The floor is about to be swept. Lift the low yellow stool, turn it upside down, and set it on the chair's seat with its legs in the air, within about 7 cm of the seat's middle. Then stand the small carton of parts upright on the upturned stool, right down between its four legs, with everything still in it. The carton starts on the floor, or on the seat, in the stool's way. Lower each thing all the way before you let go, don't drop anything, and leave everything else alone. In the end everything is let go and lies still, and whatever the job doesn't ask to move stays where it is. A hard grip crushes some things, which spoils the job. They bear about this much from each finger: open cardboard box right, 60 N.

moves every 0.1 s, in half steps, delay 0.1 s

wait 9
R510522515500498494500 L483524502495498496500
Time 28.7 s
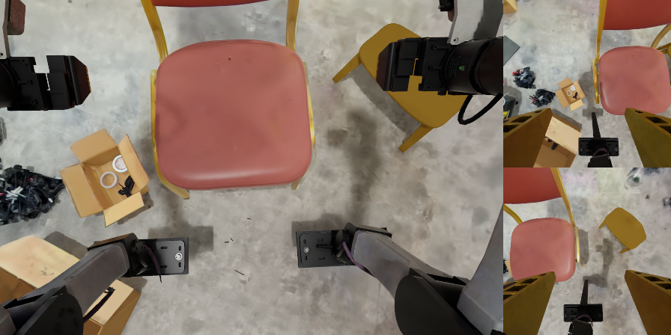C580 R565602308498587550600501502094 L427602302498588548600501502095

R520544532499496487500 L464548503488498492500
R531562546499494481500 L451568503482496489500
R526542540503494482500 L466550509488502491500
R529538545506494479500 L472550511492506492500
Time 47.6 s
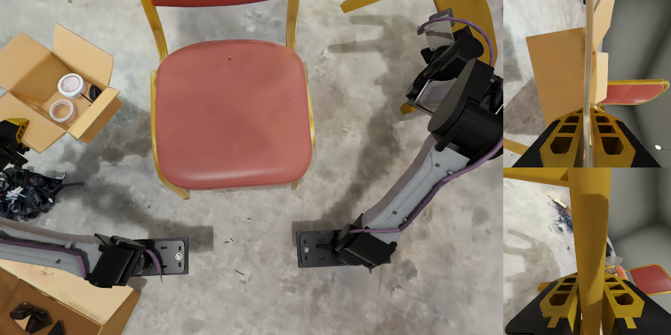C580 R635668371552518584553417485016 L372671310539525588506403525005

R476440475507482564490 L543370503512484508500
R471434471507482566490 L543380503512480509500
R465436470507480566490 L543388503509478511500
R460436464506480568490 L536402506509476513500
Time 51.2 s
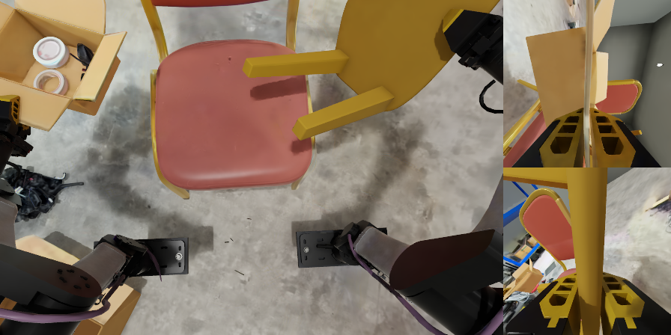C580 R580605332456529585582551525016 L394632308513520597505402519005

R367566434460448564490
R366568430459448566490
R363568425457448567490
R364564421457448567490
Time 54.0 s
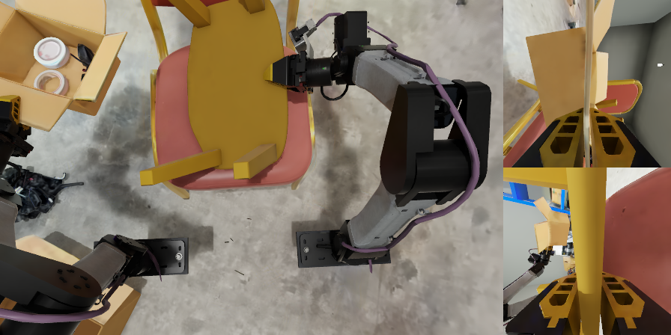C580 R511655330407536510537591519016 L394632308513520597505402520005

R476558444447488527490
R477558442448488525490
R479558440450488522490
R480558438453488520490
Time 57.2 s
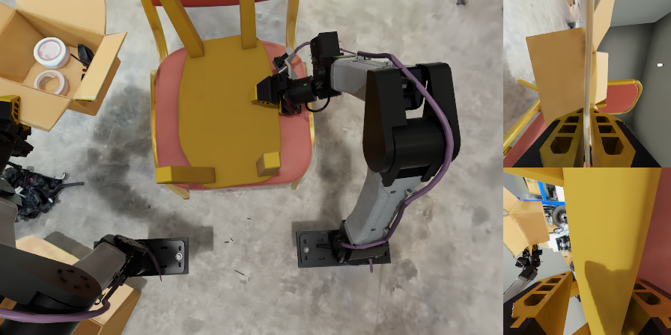C580 R505671322413549496549587501051 L394632308513520597505402520005

R496494513511506445516
R510494515509506459509
R526496518507508475500
R540490521506508487500
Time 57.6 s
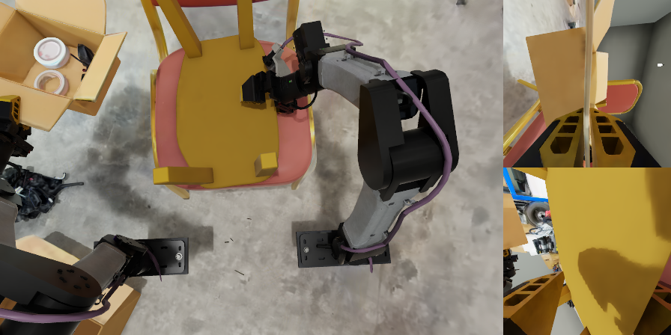C580 R503672322426567496567574504070 L394632308513520597505402520005

R548488521506508493500
R560486523508506494500
R566484524507506496500
R572480524507504496500
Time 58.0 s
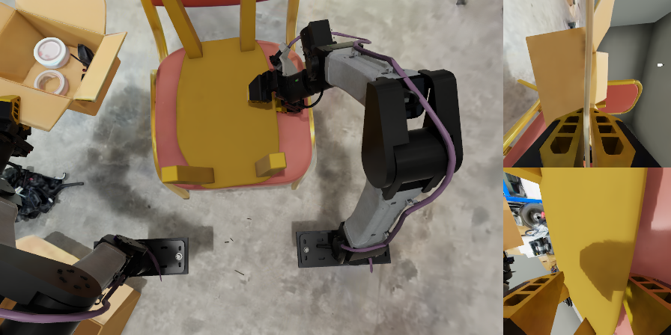C580 R509672322428570497569572503070 L394632308513520597505402520005

R571474522506502500500
R577470521
R584470519502500499500
R587472516499500496500
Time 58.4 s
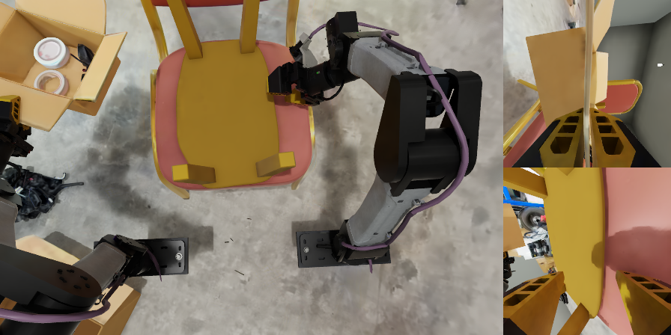C580 R520668327429570501570571505070 L394632308513520597505402520005

R596462514498500493500
R606454508494500490500
R613438502494500486500
R614430492492500483500
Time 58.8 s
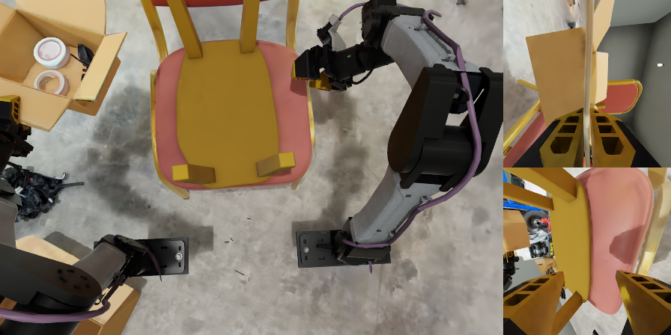C580 R535660333430572505572569508070 L394632308513520597505402520005

R608426476488498482500
R601424464484498481500
R569454461483498487500
R538484461482498491500
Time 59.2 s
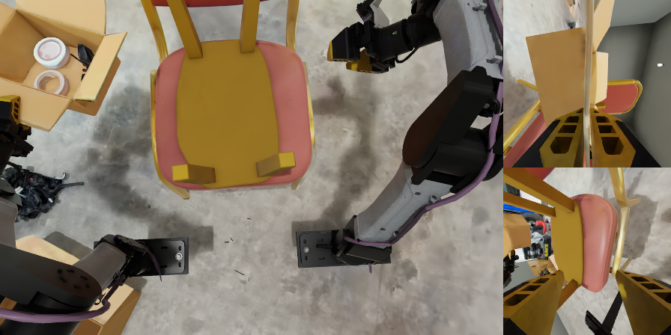C580 R551646335436577508577563510070 L394632308513520597505402520005

R516508465481498495500
R509510475485500496500
R510510486488502497500
R509510490490502497500
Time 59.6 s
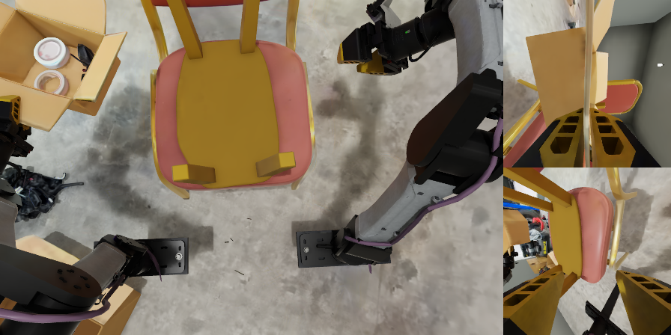C580 R554644332438578504578562508070 L394632308513520597505402520005

R508508494492502498500
R507504496
R506500500
R504498501
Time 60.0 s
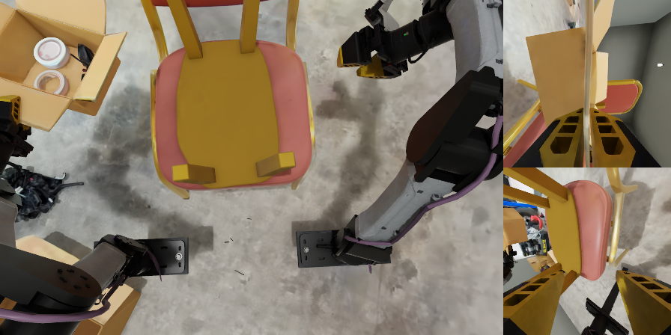C580 R554645330439579500579561506070 L394632308513520597505402520005

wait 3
L518490503502506499500
L536482504503510497500
L563470505505516497500
L584458504507522498500
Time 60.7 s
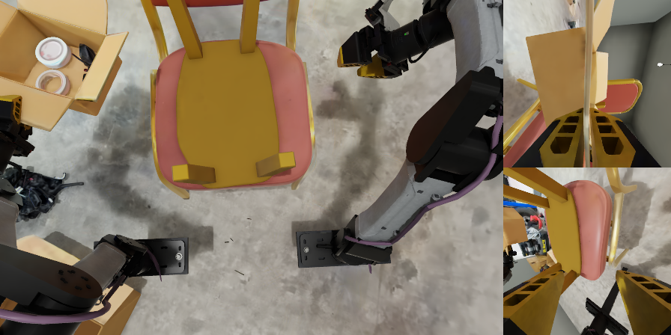C580 R554645330439579500579561506070 L395632308513520597505402520005

L566466502505518495500
L566468500504520495500
L572472501502520492500
L562478500500516492500
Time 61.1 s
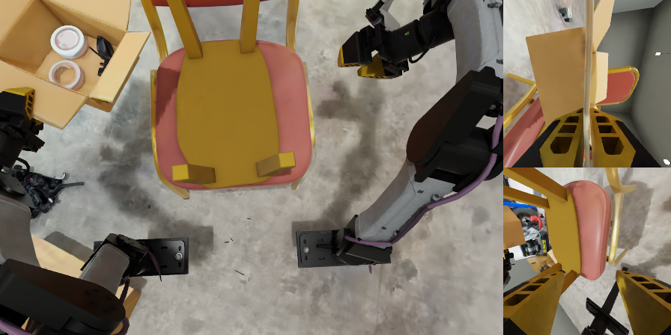C580 R554645330439579500579561505070 L406626309523516596508401515005

L569470498502518492500
L569466496500518492500
L557476497500514492500
L562470494498516491500
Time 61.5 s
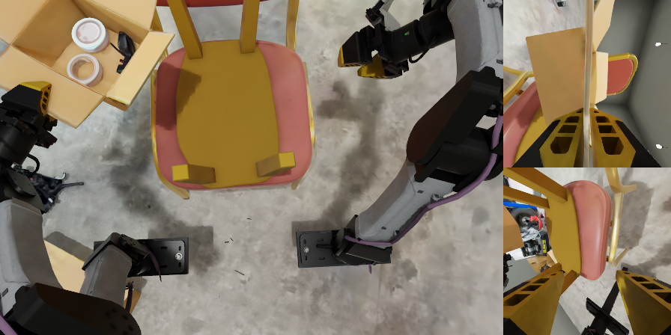C580 R554645330439579500579561505070 L416621310532514594509401512005

L564466493499518489500
L554474494496516491500
L560464492500518492500
L567460489500518492500
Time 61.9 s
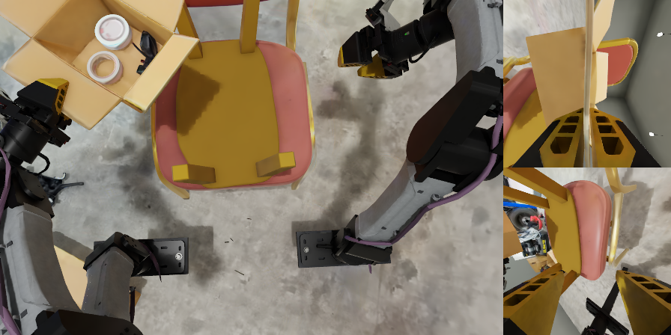C580 R554645330439579500579561505070 L425618309540513591507401511005

L554460492502516494500
L563460490504518495500
L567464491505518495500
L555470494505514497500
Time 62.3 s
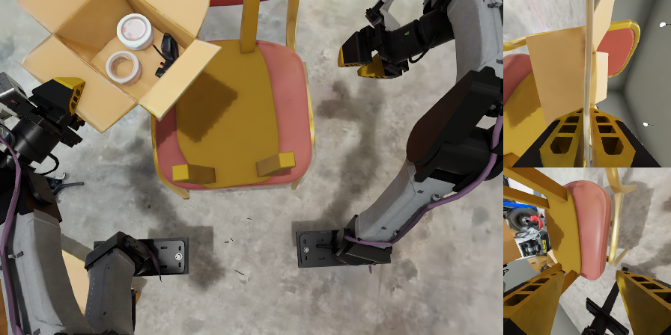C580 R554645330439579500579561505070 L433615308548511587505401510005

L562476494508516500500
L563488497510516503500
L550494499508512502500
L554500500507514504500
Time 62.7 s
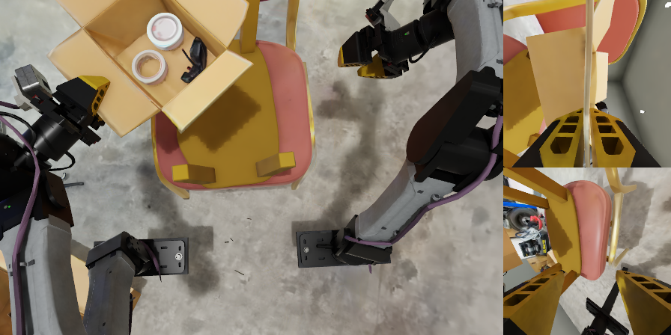C580 R554645330439579500579561505070 L447613307560509579506400507005

L555504505511514507500
L559520512506520508500
L555534517502524509500
L538548529499522512500
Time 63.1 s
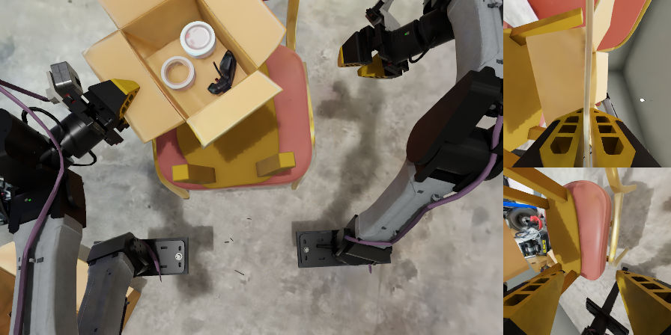C580 R554645330439579500579561505070 L457615307570509571508400505005

L531556531498522514500
L526560528501522513500
L524558527503524511500
L516526519510518509500
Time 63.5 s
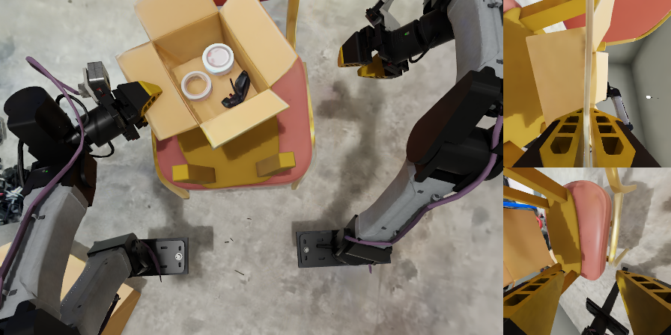C580 R554645331439579501579561505070 L462629311576518562511402515005

L514526516512518508500
L513526514515518506500
L513522512513516506500
L513526506510512503500
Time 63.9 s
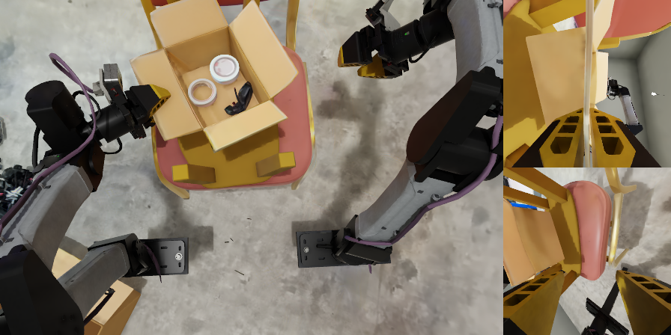C580 R554645331439579501579561505070 L463637313579521557514402516005

L512520501512512503500
L513528499510512501500
L512532495506510500500
L512518493506510500500
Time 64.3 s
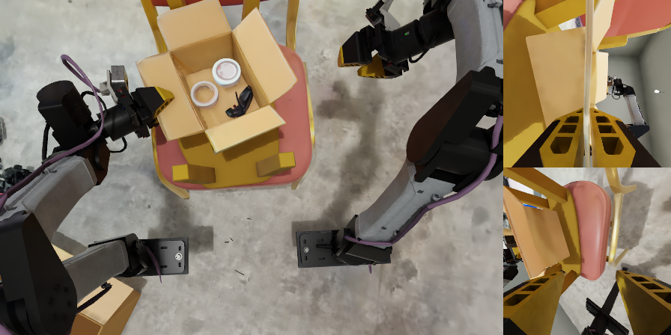C580 R554645331439579501579561505070 L463644315581522555516402515005

L510510492508508500500
L510506492508508500500
L511512491506508500500
L511516491502508499500
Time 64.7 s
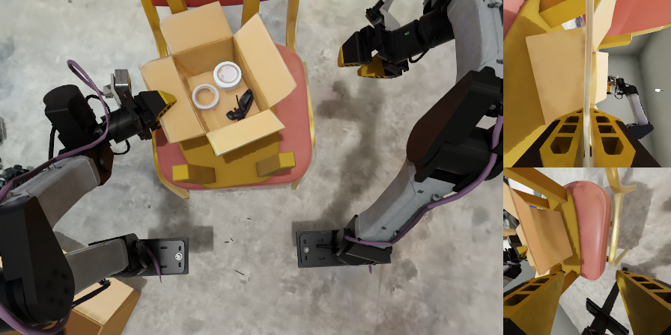C580 R554645331439579501579561505070 L463647314581521555517402513005

L511516491502508499500
L511518489501506498500
L511518489499506498500
L509514490
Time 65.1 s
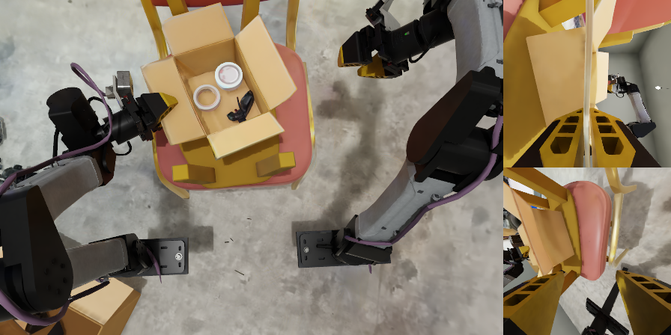C580 R554645331439579501579561505070 L464649314582520554517402510005

L508508492
L508506492
L508506492
L508506492
L508506492
L508506492
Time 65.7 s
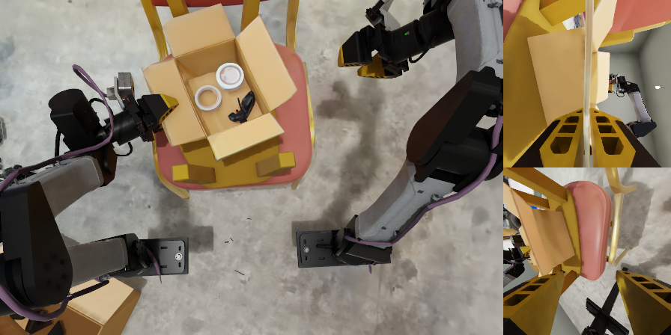C580 R554645331439579501579561505070 L464650314582520554517402510005

L506506493
L504506495
L503506497
L501506496
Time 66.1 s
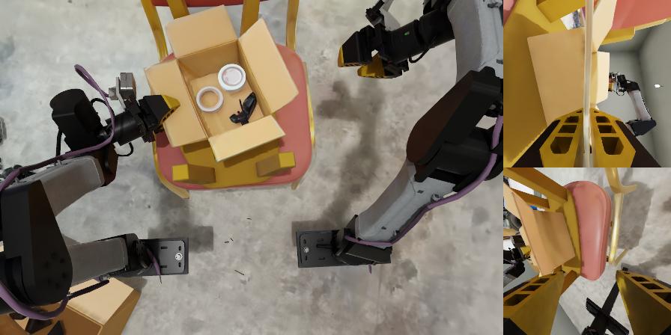C580 R554645331439579501579561505070 L465650313583519553517402510005

L501506496
L501504496
L501506496
L501504496
L501504498498500499521
L501504498498500499521
L498502501498498501513
L493496509
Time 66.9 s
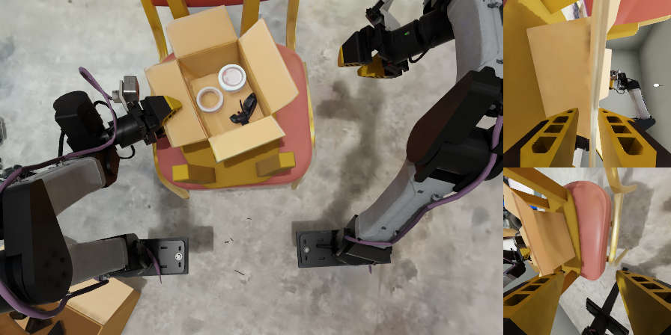C580 R554645331439579501579561505070 L466651312584519550516402511024

L493494511503496503500
L492492512505496504500
L483482516505494505515
L471474521502494509515
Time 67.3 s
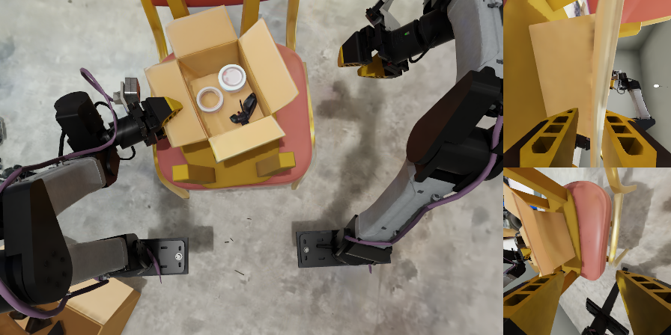C580 R554645331439579501579561505070 L466651311584520550516402513024

L466464520501496511508
L463462513499496512500
L469466498493498511500
L474470489487500509500
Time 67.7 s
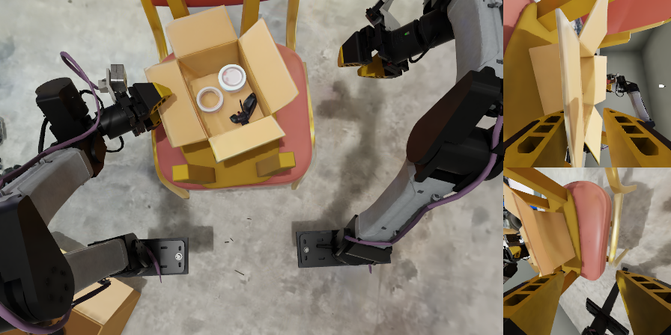C580 R554645331439579501579561505070 L461645315582523552521403510039

L474466482487500509500
L475462479489500509500
L477458471489500509500
L480456466487500509500
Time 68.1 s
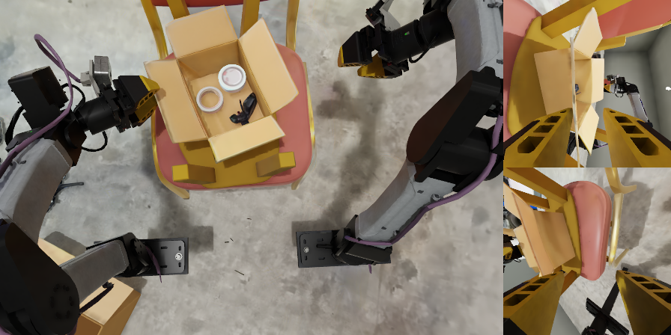C580 R554645331439579501579561505070 L456638315580529552526404513039

L481452462487500509500
L483450458485502508500
L486450455485502508500
L487450451483504508500
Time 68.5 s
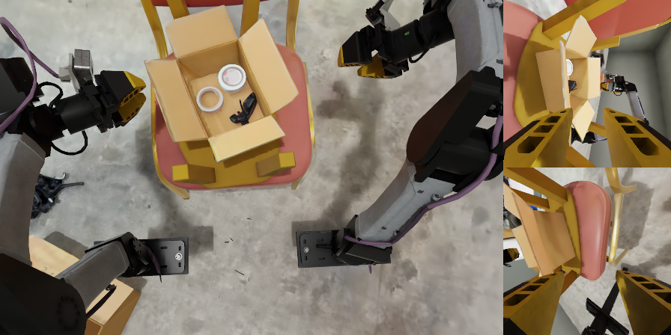C580 R554645331439579501579561505070 L452629311579534551530406515039

L495470457486502506500
L501486467489502503500
L504502476490502499500
L502502486492500500500
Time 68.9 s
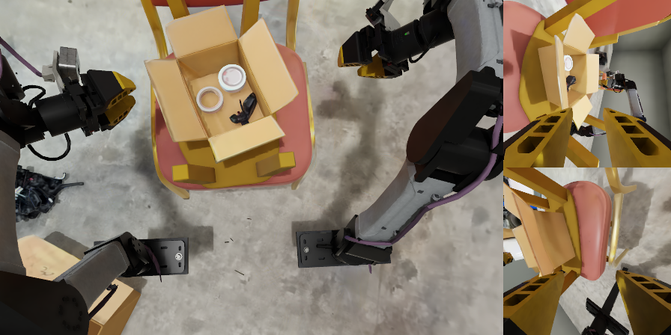C580 R554645331439579501579561505070 L451624307578538549534408519039

L500498492
L499498496
L499496498
L498496499
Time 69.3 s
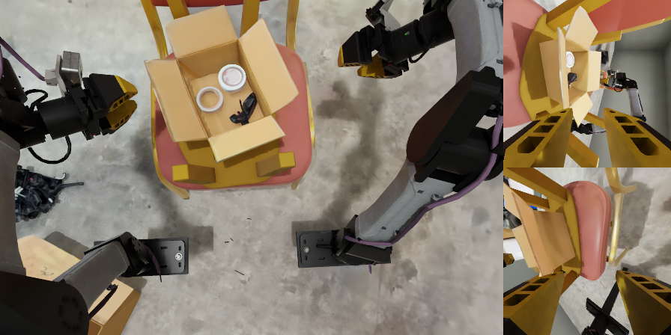C580 R554645331439579501579561505070 L452625306579540547534408521039

L498496499
L498496499
hold
hold
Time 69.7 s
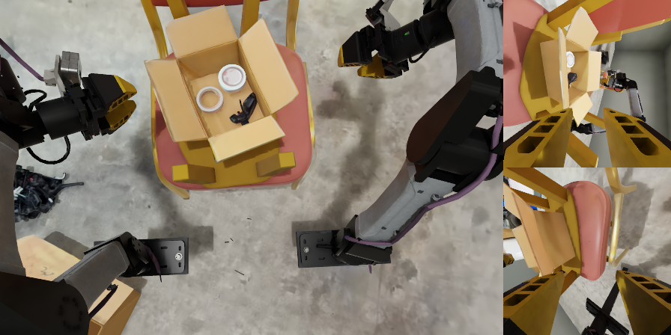C580 R554645331439579501579561505070 L451624306578540548534408522039

hold
hold
hold
hold
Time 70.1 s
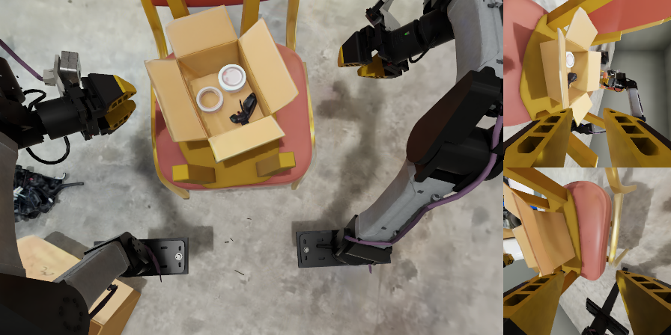C580 R554645331439579501579561505070 L451624306578540548534408522039

hold
hold
hold
hold
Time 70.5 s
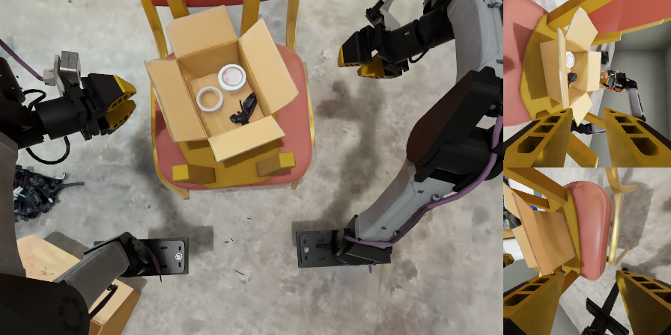C580 R554645331439579501579561505070 L451624306578540548534408521039

hold
hold
hold
hold
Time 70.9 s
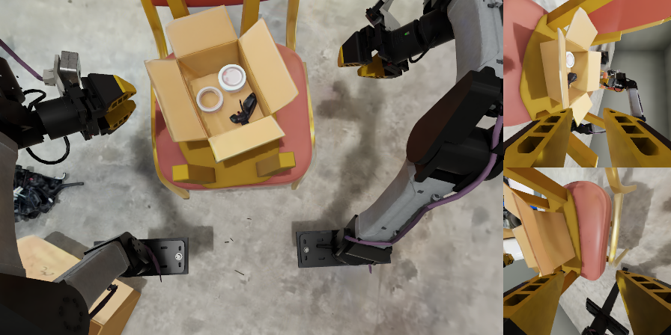C580 R554645331439579501579561505070 L451624306578540548534408521039

done
